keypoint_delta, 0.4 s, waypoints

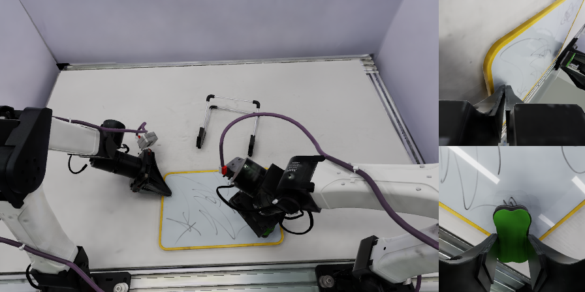R 81 669 257, -23 94 26, 73 -1 68, 32. L -155 704 357, 79 61 0, 61 -79 6, 0. Camera 719, -2 82 58, 100 2 0

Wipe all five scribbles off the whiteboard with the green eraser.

R490532505522499521474500477 L503509501500498503500498504
